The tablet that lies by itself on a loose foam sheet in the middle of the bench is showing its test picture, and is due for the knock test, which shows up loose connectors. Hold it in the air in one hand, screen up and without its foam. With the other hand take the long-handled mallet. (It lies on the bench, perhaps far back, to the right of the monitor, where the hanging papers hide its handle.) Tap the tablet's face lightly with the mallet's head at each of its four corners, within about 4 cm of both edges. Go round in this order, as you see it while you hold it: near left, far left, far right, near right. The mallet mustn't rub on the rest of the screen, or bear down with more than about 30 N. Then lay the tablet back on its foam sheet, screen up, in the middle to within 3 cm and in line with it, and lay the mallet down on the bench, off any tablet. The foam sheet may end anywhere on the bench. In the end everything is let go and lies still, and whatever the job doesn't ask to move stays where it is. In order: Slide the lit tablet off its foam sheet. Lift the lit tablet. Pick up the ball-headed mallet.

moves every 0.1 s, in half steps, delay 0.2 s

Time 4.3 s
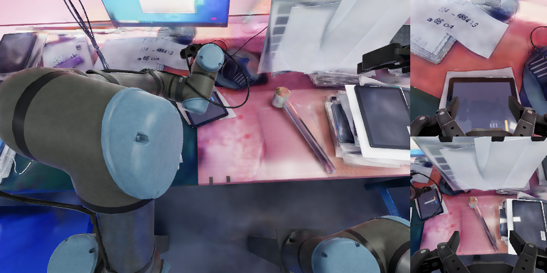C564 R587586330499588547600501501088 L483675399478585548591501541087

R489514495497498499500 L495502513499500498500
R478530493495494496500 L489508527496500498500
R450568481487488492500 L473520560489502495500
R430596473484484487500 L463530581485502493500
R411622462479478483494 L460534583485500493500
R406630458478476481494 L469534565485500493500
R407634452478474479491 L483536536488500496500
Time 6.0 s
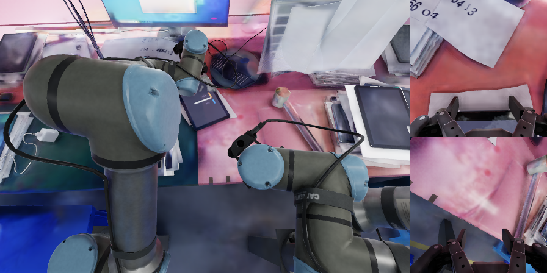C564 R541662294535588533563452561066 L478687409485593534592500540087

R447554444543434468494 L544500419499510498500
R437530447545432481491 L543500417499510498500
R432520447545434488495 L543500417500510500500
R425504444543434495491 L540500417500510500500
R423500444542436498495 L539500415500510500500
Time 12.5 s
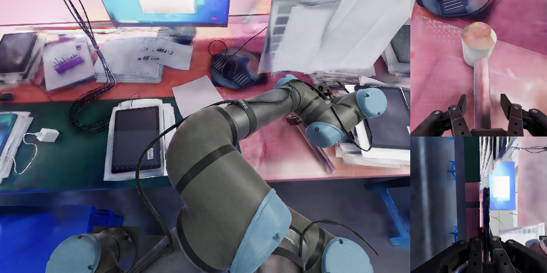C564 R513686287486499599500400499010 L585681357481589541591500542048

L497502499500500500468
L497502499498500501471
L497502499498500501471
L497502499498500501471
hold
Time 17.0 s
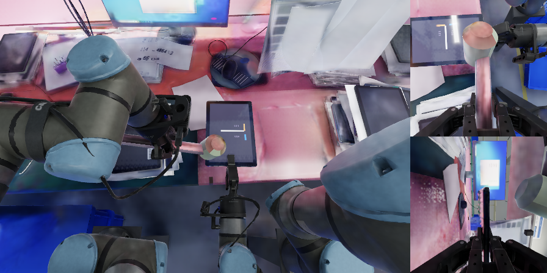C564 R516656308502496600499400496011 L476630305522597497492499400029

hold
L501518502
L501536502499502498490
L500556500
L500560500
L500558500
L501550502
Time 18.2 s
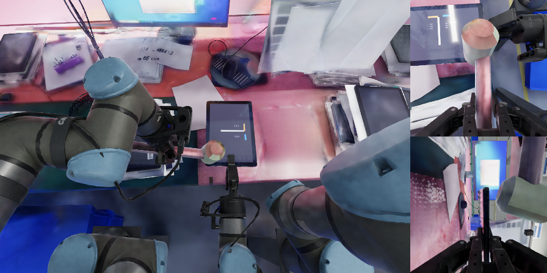C564 R516656308502496600499400496011 L476637307523597496491498400030

L504490665502500506490
L503494667502500506490
L503494667502500506490
L503516629
L502538588499502503490
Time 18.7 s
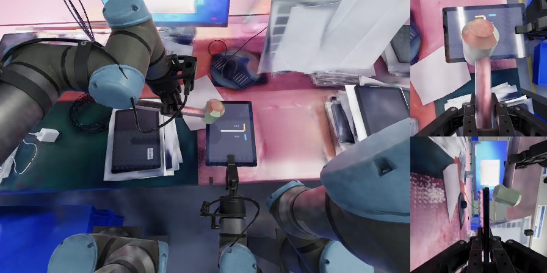C564 R516656308502496600499400496011 L477635340518598496492498400030

L500558536
L501556519
L501512502
L500466500
L550440499501500502490
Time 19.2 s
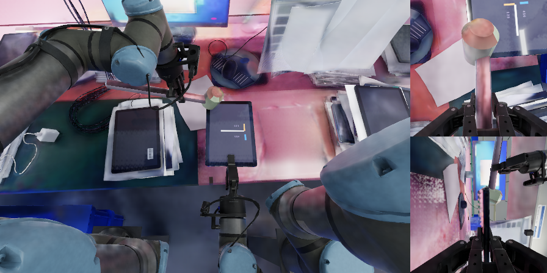C564 R516656308502496600499400496011 L477644355517598496491498400030

L599446500503500505490
L644468498502500506490
L647484499500500507490
L611518499
L572540499
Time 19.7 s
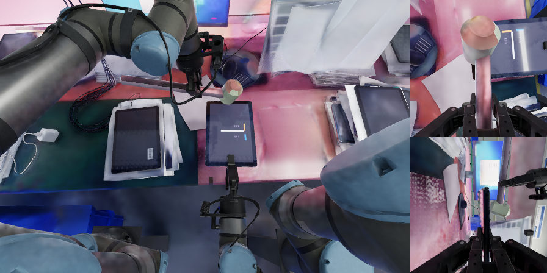C564 R516656308502496600499400496011 L495635354514599497491498400029

L526556502
L512556499
L499508498
L501460497
L499440442501500502490
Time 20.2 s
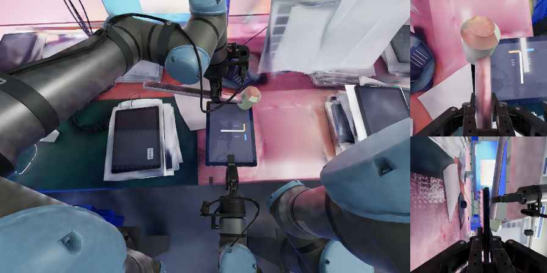C564 R516656308502496600499400496011 L507644354513599497491498400030

L497450390502500503490
L495476341
L496488338501500504490
L495496334
L496494335501500504490
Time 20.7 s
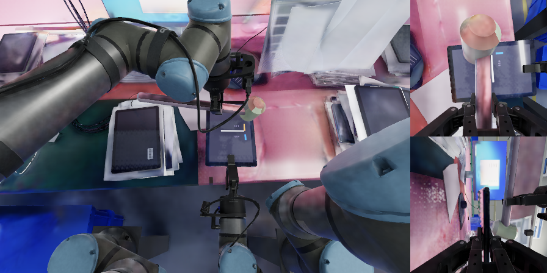C564 R516656308502496600499400496011 L506635330511599497491498400029

L495516372
L498538409
L498554462
L500556483
L500512500
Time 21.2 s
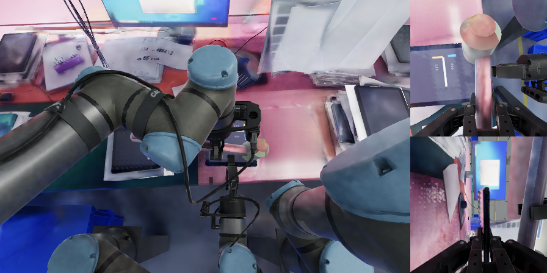C564 R516656308502496600499400496011 L506640304509600497491498400029

L500468500
L498430501
L501428504
L499454503
L502478503
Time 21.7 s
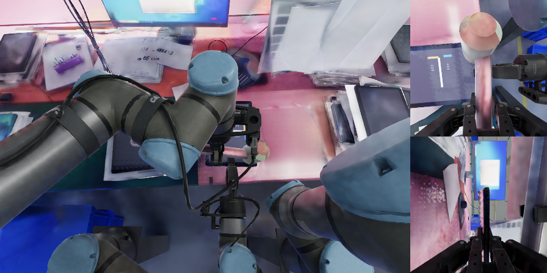C564 R516656308502496600499400496011 L506637303509600496491497400030

hold
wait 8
L482500505501498502490
L465498512501494502490
L419498527502488499490
L387498537499486496490
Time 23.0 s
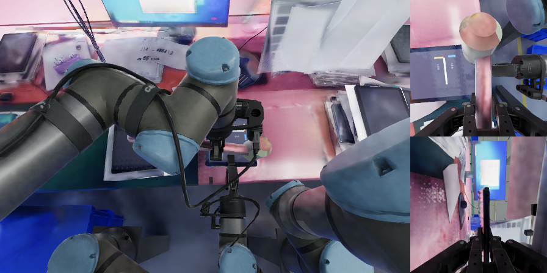C564 R516656308502496600499400496011 L504632305509600498492498400030

R496488512488498501490 L359498546499482496490
R493478522478498500490 L358498547499482496490
R491464536464496500490 L352500543499480496490
R489462541461496500490 L352502536501480494490
R489464544461494500490 L350504525501478494490
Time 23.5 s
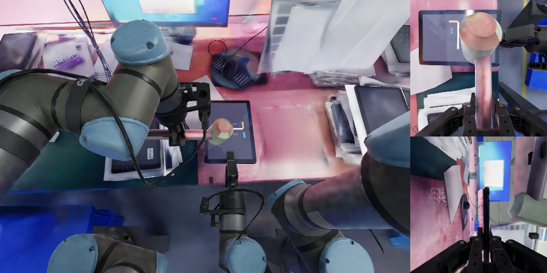C564 R515653310501505600499400505011 L478631314512599500504499400030

R488470542468494500490 L350506518501476494490
R488478540473494499490 L348510508501476494490
R488480540477494499490 L346512499501474494490
R491484540480492499490 L348514488500474493490
R489486541483492500490 L349516485500474493490
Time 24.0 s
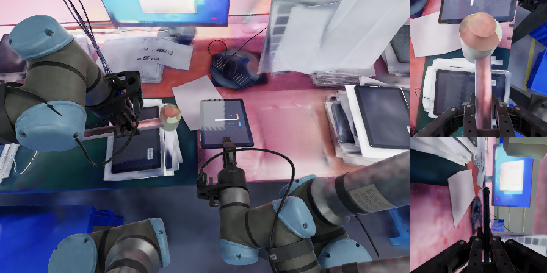C564 R512646319496532595498405532011 L443631320515599504522500402030

R489490541484490499490 L351518481500474493490
R488494542486490497490 L351518481500474493490
R487498545489490498490 L351516481500472493490
R487502548491490501490 L349516482502472492490
R485506552494488502490 L349522482503472493490
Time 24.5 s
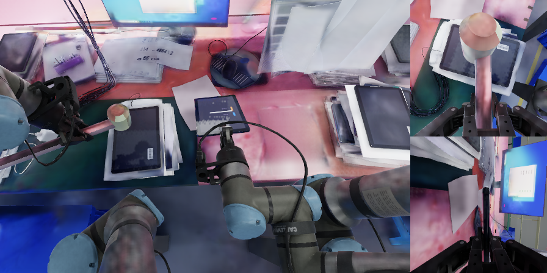C564 R509644329489545589494411544011 L405635316520598508544499410029

R485510556496484501490 L351530484503474493490
R483516560500484500490 L373566485501478494490
R483520563506482501490 L393594486502482496490
R478528574508480502490 L444634485501488497490
R476534585511476502490 L475648485501494497490
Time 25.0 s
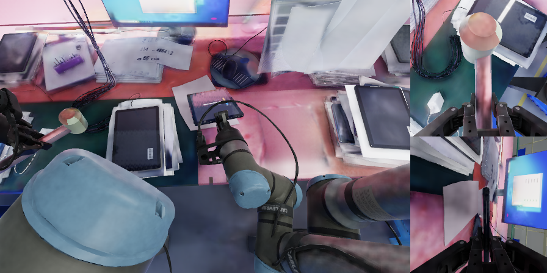C564 R505646341480547586490412546011 L376643313521597513559498419029

R472544587509474503490 L503644491
R475550583509474503490 L506630491
R484550557506484501490 L507592495
R492548535506492501490 L507566495
R498542511 L503538498
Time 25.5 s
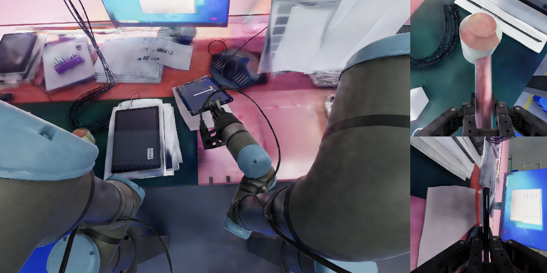C564 R499655358463541584484409537011 L370672311522597514562498422029

R500538507 L505534497
R502520503 L505520497
R502508503 L506512498
L504504499
L504504499
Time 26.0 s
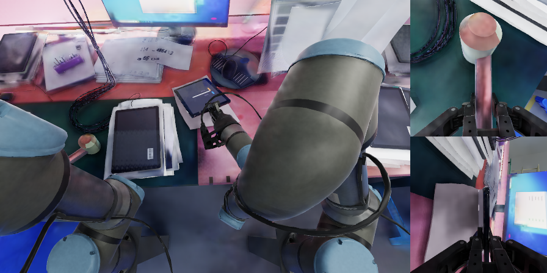C564 R498664361461539583483408535011 L370680311522597514562498422029

L504502499
L504502499
L504502499
hold
hold
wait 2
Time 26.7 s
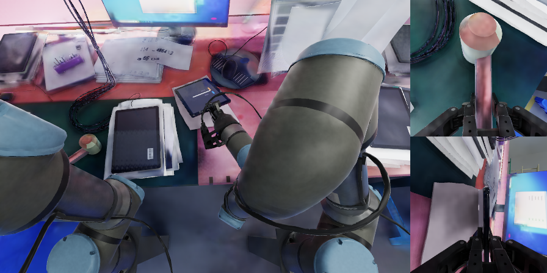C564 R498664361461539583483408535010 L371681310522596514562497422029

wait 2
R501508494492498496517 L500500500500500500535
R503516491485498493517 L500500500500500500535
R504526488479500490530 L500500500500500500535
R505528489479500490521 L499500498500500500527
R504532492476500490525 L495478496500500500514
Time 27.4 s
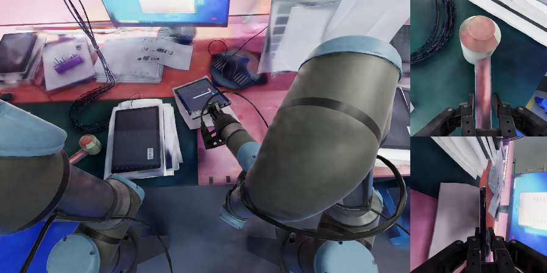C564 R499666360462546580480411542028 L371681311522596514562497422050

R505534494476500490516 L491458494
R502534496476502490520 L483418492498500501505
R501534497478500489509 L479396490498500501505
R502532496479500490508 L480370489499500503518
R503532493479500490500 L484362491501500502514
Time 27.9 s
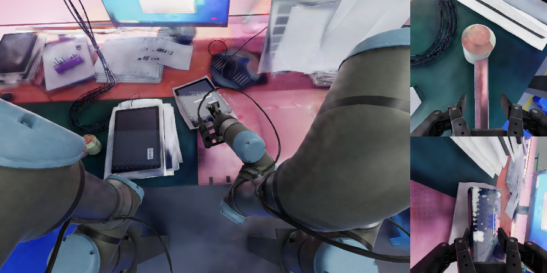C564 R500673359467562571473421556056 L370672309523596514562497422066

R508520483487500495500 L489386495501500502519
R510506476493500497500 L492416498500500500507
R515500468 L497462499500500500505
R513498467 L496480501
R517492461
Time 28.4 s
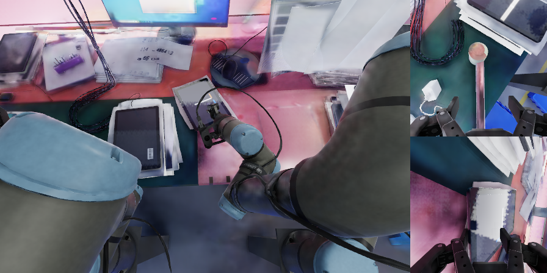C564 R501678355470571564469430564060 L367647308522597514562497422088

R518482459
R513460469500500500506
R506446481500500500506
R505420489500500500514
R505408487500500500509
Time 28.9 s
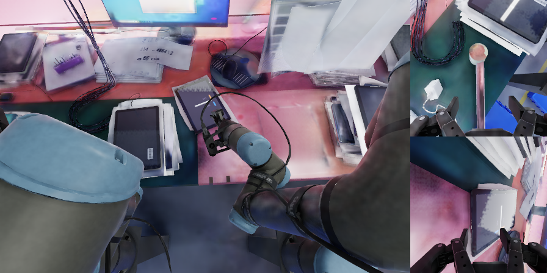C564 R505672348470571564469430564065 L367647308522597514562497422088

R507398485500500500516
R504400485500500500509
R505412487500500500514
R504424488500500500507
R503458493500500500505
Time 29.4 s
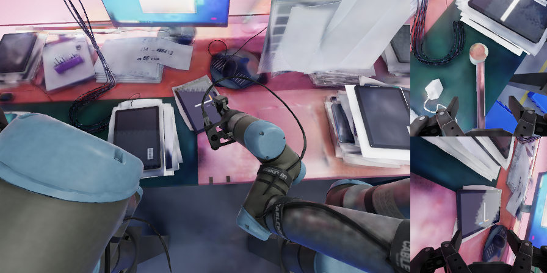C564 R506651346470571564469430564082 L367646308522597514562497422088

R499482496
hold
hold
hold
hold
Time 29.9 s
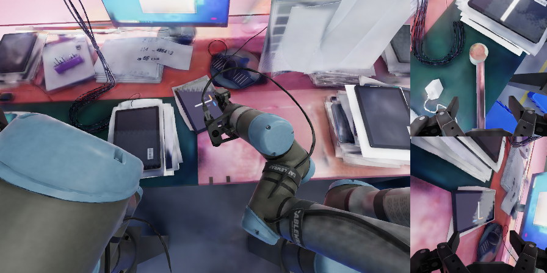C564 R506646345470571564469429564088 L367646308522597514562497422088

hold
hold
hold
hold
hold
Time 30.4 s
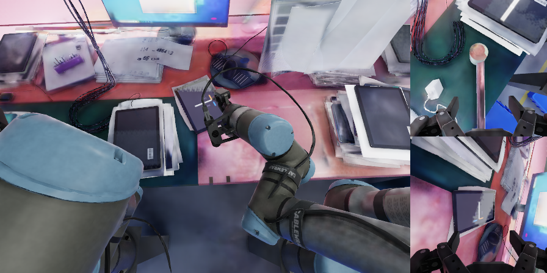C564 R506646345470571564469430564088 L367646308522597514562497422088

hold
hold
hold
hold
hold
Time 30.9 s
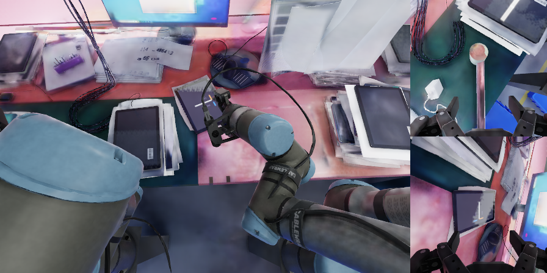C564 R506646345470571564469430564088 L367646308522597514562497422088

done
